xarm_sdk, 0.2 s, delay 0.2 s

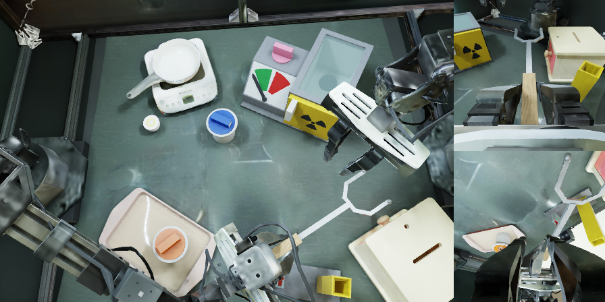R -52 -137 216, -19 28 -94, -77 -64 -4, 22. L -167 -58 137, 45 -78 -43, -87 -50 -1, 18. Camera -222 9 732, 36 5 -93, -3 -100 -7
right.set_servo_cartesian([-51.5, -136.8, 216.1, -177.8, 19.7, -49.7])
right.set_gripper_position(308)
left.set_servo_cartesian([-167.0, -57.5, 136.5, -179.0, -64.5, -61.0])
left.set_gripper_position(248)

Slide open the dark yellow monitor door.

right.set_servo_cartesian([61.2, -98.2, 192.9, -178.7, 1.2, -34.8])
right.set_gripper_position(305)
left.set_servo_cartesian([-167.0, -57.5, 136.5, -179.0, -64.5, -60.9])
left.set_gripper_position(102)
